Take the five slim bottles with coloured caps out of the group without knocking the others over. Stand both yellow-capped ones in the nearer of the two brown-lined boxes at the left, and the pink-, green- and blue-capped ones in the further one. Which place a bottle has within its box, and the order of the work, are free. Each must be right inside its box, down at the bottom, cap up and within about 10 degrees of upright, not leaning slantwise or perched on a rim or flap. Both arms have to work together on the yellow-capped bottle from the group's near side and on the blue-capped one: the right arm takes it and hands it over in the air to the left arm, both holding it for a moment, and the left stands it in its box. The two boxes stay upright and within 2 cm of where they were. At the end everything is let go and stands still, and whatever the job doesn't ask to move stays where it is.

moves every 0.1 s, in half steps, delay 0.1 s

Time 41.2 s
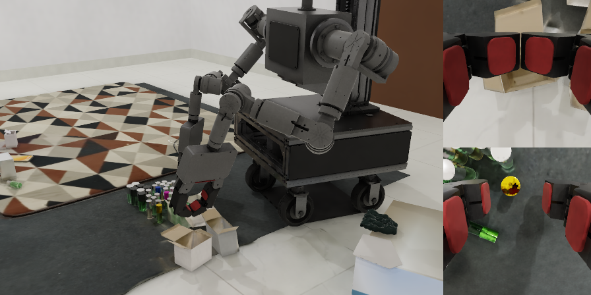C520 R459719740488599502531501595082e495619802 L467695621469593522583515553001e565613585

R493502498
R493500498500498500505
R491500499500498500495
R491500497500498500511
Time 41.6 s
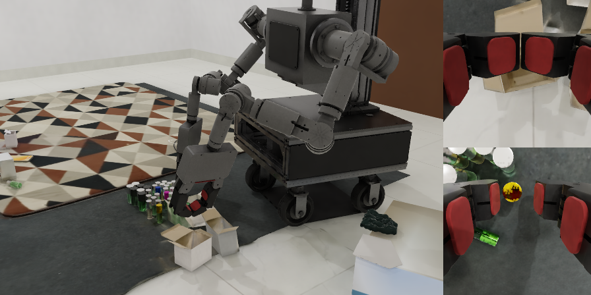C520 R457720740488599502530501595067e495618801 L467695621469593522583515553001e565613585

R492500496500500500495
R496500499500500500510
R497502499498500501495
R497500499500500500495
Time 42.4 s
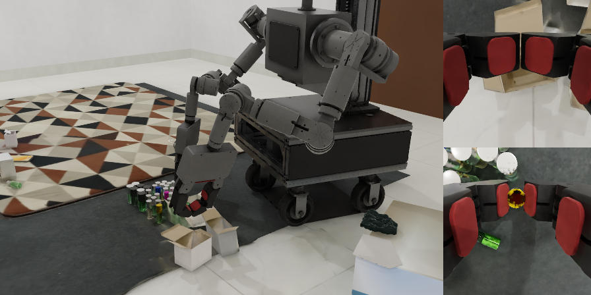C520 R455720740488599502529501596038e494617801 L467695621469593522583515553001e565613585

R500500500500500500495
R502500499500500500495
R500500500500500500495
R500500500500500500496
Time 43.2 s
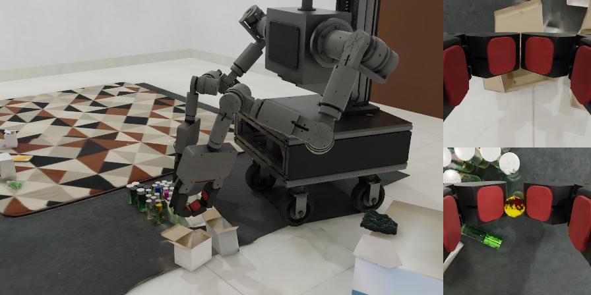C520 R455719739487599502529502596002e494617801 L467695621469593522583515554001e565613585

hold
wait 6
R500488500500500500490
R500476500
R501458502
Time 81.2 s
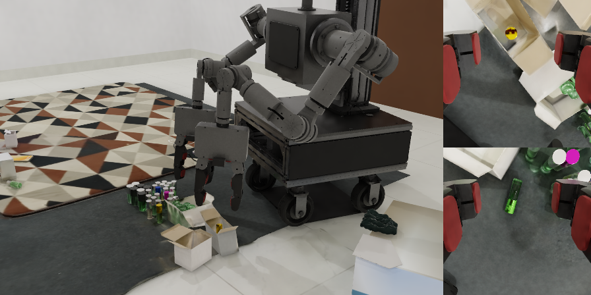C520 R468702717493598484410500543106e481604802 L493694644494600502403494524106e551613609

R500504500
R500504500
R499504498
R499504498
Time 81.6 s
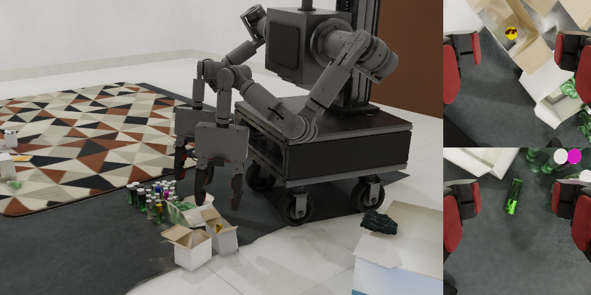C520 R468703717493598484410500543106e482605802 L493694644494600502403494524106e551613609

R502506499
R502506499
R500504500
Re493492504
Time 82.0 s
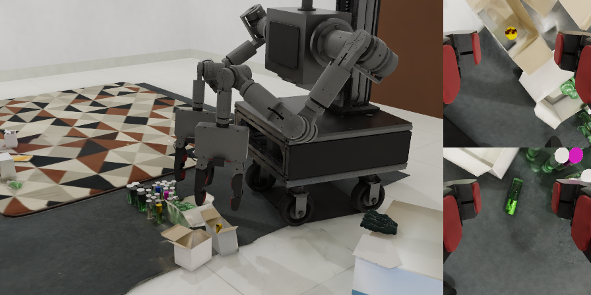C520 R468704717493598484410500543106e482605802 L493694644494600502403494524106e551613609

Re493492504
hold
hold
hold
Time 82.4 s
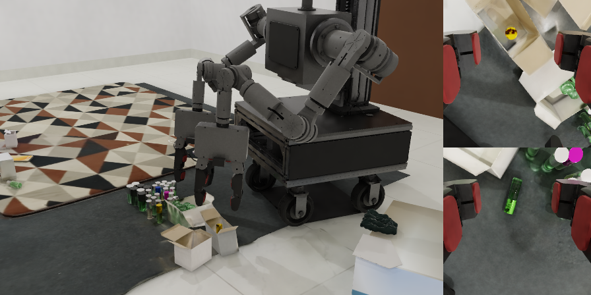C520 R467705717493598484410500543106e481604803 L493694644494600502403494524106e551613609

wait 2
R502514499499498498490
R503524497499498498490
R503528497500500500510
R503530497
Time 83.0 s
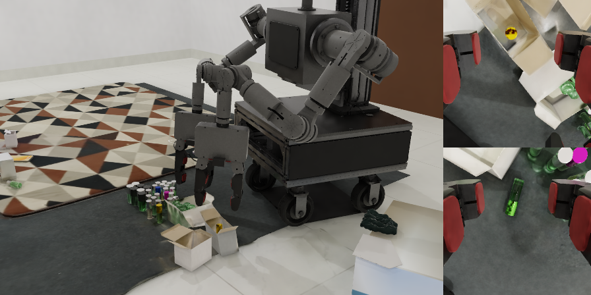C520 R468707716493598484409501542098e482605803 L493694644494600502403494524106e551613609

R503522497
R502520499
R500526500500500500482
R500530500500498500494
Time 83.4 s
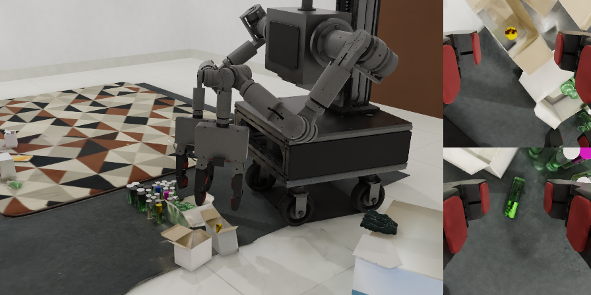C520 R468713716493598484410501543075e483607803 L493694644494600502403494524106e551613609

R500520500500498500518e495494504
R502520499500500500488e492492502
R500526500500502500508
R499528498
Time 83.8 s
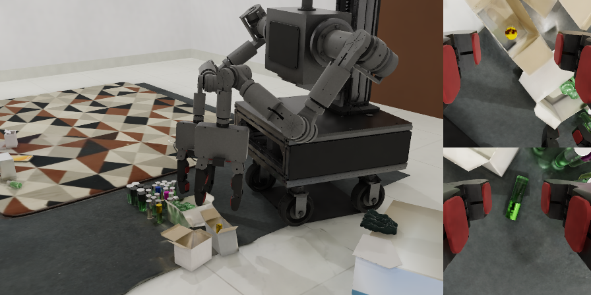C520 R469718716493598484409501542074e483607802 L493694644494600502403494524106e551613609

R500528500500500500496
R502528499500500500506
R502524499
R500524500500500500508e494494500
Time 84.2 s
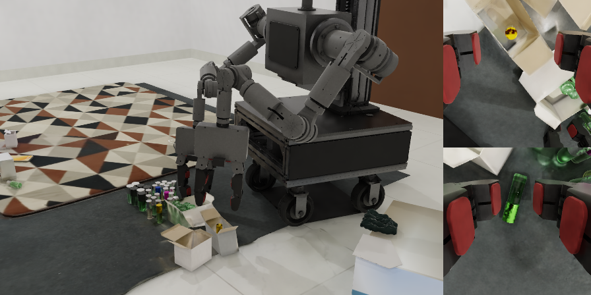C520 R468723716493598484410501543060e485608802 L493694644494600502403494524106e551613609

R499526498e494492500
R499518498
R498516501498500501514
R500520500498500501493
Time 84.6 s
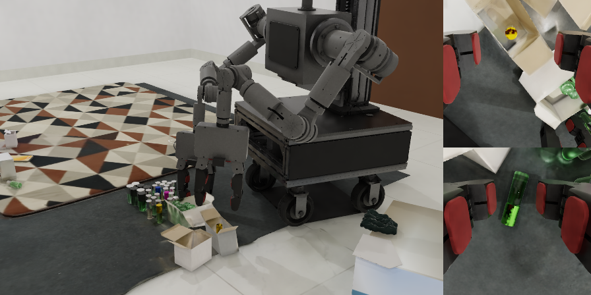C520 R468728716493598484410501543058e484608801 L493694644494600502403494524106e551613609

R500516500e496494495
R500512500e492490494
R500512500500500500460
R500512500500500500462
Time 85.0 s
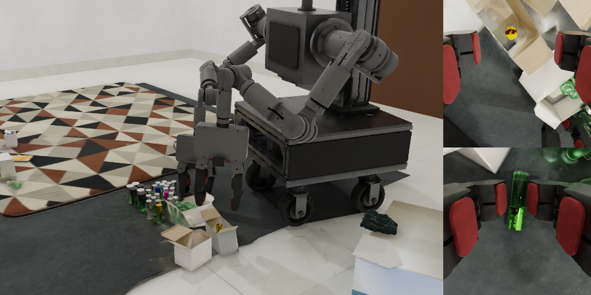C520 R468731716493598483409501542031e484608802 L493694644494600502403494524106e551613609

R499512498500500500490
R500514500
R502510499
R500506500e492488494
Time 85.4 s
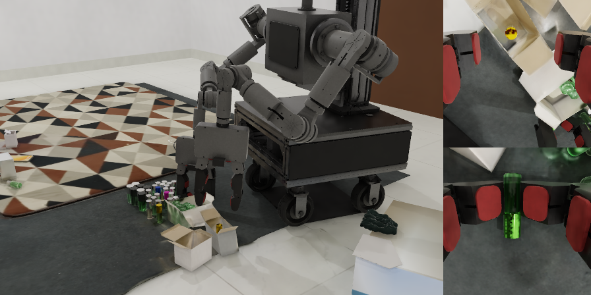C520 R468734716493598483410501543002e485608801 L493694644494600502403494524106e551613609

R500492500e487482498
R501478496
R497466499
R498456501
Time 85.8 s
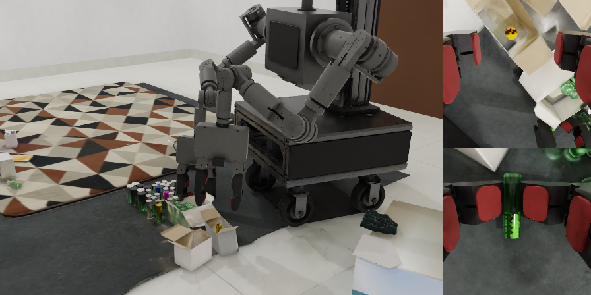C520 R469732716493598483409501542002e483605801 L493694644494600502403494524106e551613609

R499442503
R500432500
R498428501
R498428501e493490504
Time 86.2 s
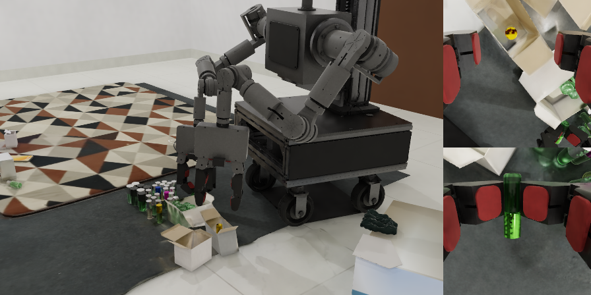C520 R469719716493598483409501542002e479601803 L493694644494600502403494524106e551613609

R497428503e497496503
R499428503
R502458499
R500488500
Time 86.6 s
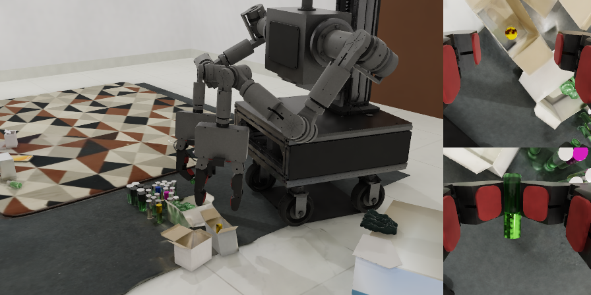C520 R468705716493598483409501542002e478599804 L493694644494600502403494524106e551613609

hold
hold
R501490491494512494498
R504482484488526489498
R503482482486530488498
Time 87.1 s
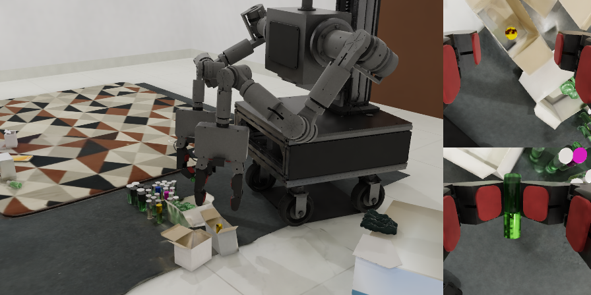C520 R469703715495598481412504547002e478599805 L493694644494600502403494524106e551613609

R503484482485530486498e518536526
R503486482485530486498e524540524
R505490482487530485498
R505492482486530483498
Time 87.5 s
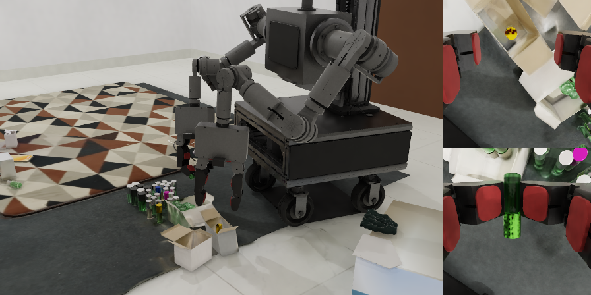C520 R469700711499596471426518564002e480604810 L493694644494600502403494524106e551613609

R505492482486530483498
R505494482488530483498
R505494482488530481498
R505494482488528481498e520526519
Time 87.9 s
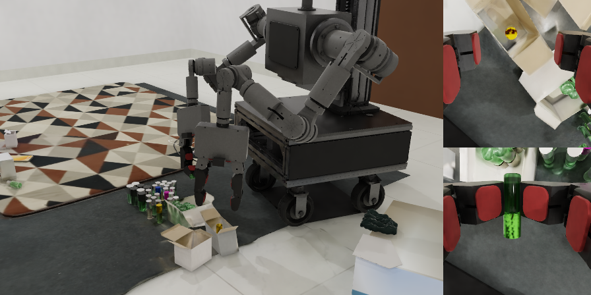C520 R471698707504592462444533576002e483608814 L493694644494600502403494524106e551613609

R503496482488528481498e522526518
R507496481487528479498
R507494481489528478498
R505494482489528478498
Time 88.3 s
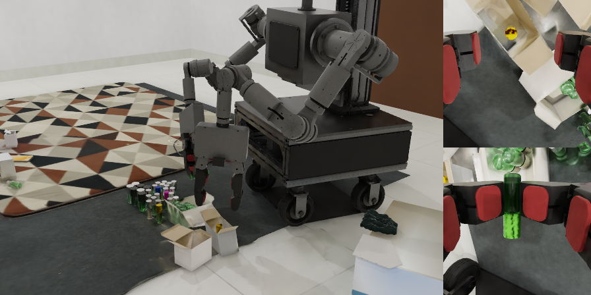C520 R471696703509588453467547582002e486613818 L493694644494600502403494524106e551613609

R502494480489528478498
R505496482490526476498
R505494482490526476498
R505494482490526476498
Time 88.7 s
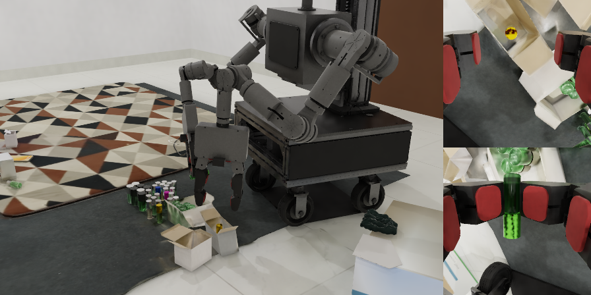C520 R472695699513582445492557582002e489616821 L493694644494600502403494524106e551613609

R504494480490524476498
R504494480492524473498
R505494482492524473498
R505494482492524473498
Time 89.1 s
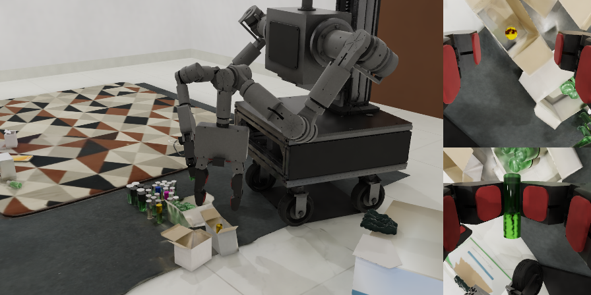C520 R472694696517576437517561578002e492619822 L493694644494600502403494524106e551613609

R504494480492524473498
R504494480493522471498
R506494479493522471498
R505494484493516477498e514512491 L495488504503508501500
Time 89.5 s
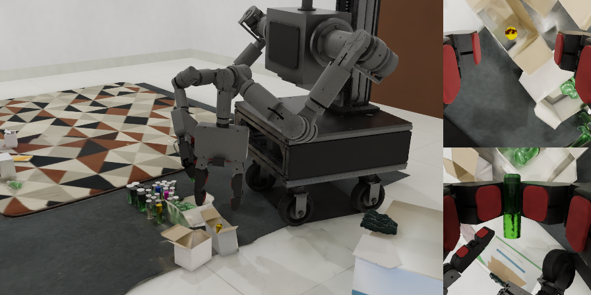C520 R473693692520568430542558569002e495621822 L493694644494600502403494524106e551613609

R503496489495510483498 L492478507505514503500
R503496491498510486498 L490474509505518503500
R503496491498510486498 L492474509503518501500
R502498493497506490498 L494482506503512501500
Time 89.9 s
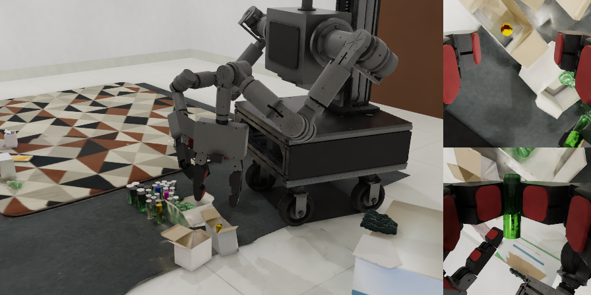C520 R474692690522563426556554563002e497622821 L491689645493600505406492533106e550611607

R500498494497506490498 L494482506503512501500
R500498494498508488498 L493478511503516501500
R503496491497510484498 L489474512503516503500
R503496489497510484498 L489474512505516503500
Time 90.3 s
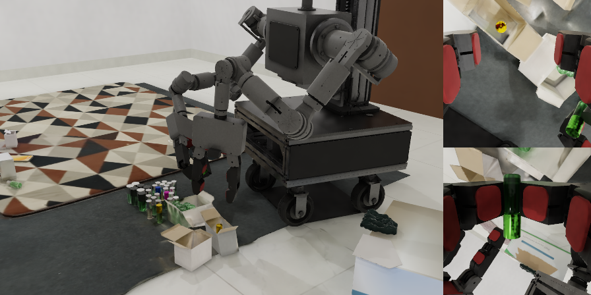C520 R474692688524560424563550559002e497623821 L490685647493599508410490542106e548608606

R500498494497506490498 L495486506503510501500
R500498494497506490498 L494486508503512501500
R501496491498508486498 L491480511503516503500
R503496489497508484498 L488476514503518503500
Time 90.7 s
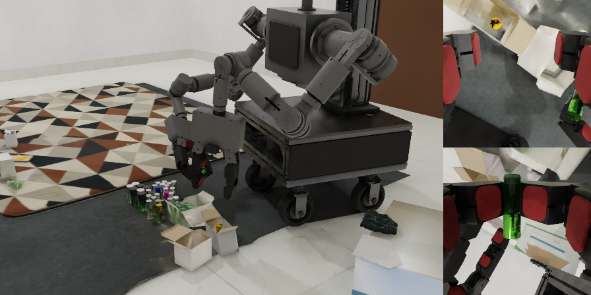C520 R474691687525557421571545555002e498624820 L488681649492599511415488551106e546606605

R503496489497508484498 L489478512503518503500e490478486
R501496491497508484498 L488480514503518503500e491480486
R501496491497508484498 L488480516506518505500
R503496489497508482498 L488478516506518505500
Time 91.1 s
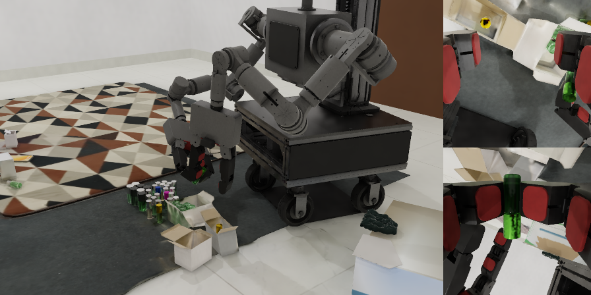C520 R475691685526552419579537549002e499624818 L486677652491599515422484561106e544602603

R503496489497508484498 L490480514503518503500
R503496489497508484498 L488482516503518503500
R501496491499508482498 L487484519504518505500
R501496489499508482498 L486482521504518505500
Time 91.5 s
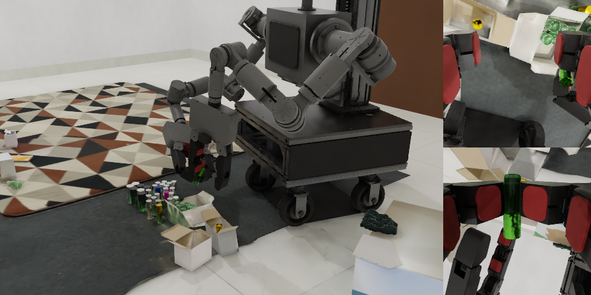C520 R475690683528547416585528544002e499624816 L484673655491598518431481570106e543599603

R501494489497506484498 L489484518503516503500
R503496491497506484498 L489486518504516505500
R503496491497506484498 L488486521504518505500
R503496489497506484498 L487486519504518505500
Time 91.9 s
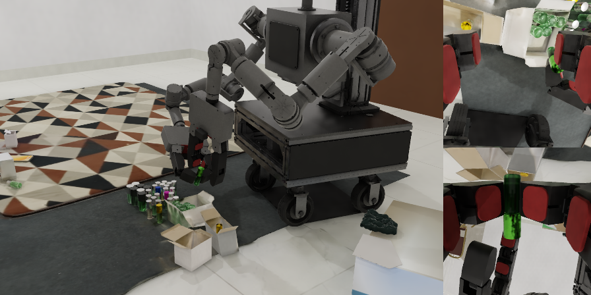C520 R476690681529542414590518539002e498624813 L481670659490597522441477577106e541597603

R501496489497506484498 L487488519504518505500
R501496491497506484498 L487490519504516505500
R501496491498504486498 L489492518502514506500
R501496491498504488498 L490492516501512504500
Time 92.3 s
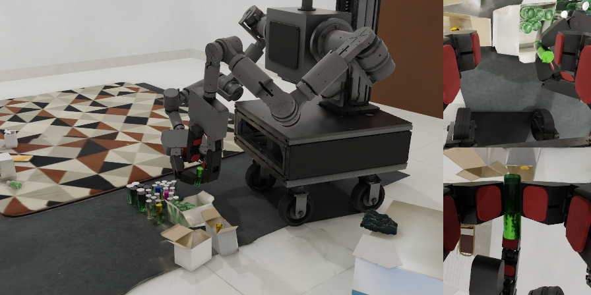C520 R476689679530538412593507535002e497623811 L479668662489596526452473583106e540595603

R500494494499504490498 L491492513503510503500e494486495
R501496496499504490498 L491494513503510503500e496488493
R501498496500504492498 L493494513501510504500
R501498496500502494498 L496496508501506502500
